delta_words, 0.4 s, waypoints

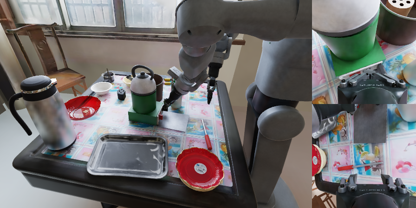R 262 487 719, -14 86 -48, 24 50 83, 59. L 35 546 736, -41 86 30, 60 1 80, 0. Camera 599, 0 57 82, 100 0 0

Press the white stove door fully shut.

R tipaway 0 open 1 L right 30 up 60 near 26 tipright 1 open 40
